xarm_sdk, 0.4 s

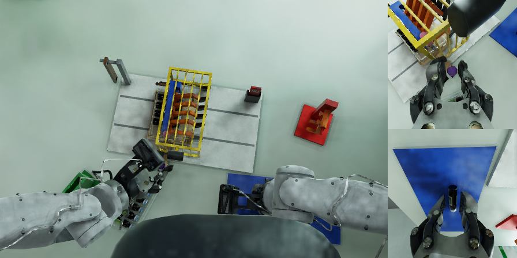R 244 -164 19, 1 10 -99, 99 -10 0, 31. L 333 80 56, 54 -61 -57, -75 -66 -1, 23. Camera 183 5 1028, 24 0 -97, 0 -100 0
right.set_servo_cartesian([244.2, -163.8, 19.0, 179.7, -5.8, 84.3])
right.set_gripper_position(216)
left.set_servo_cartesian([332.7, 79.8, 55.9, -179.2, -55.0, -49.4])
left.set_gripper_position(164)

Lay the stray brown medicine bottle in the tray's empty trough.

right.set_servo_cartesian([244.3, -163.9, 19.0, 179.7, -5.8, 84.3])
right.set_gripper_position(27)
left.set_servo_cartesian([331.3, 77.1, 56.0, -179.5, -54.9, -49.3])
left.set_gripper_position(163)
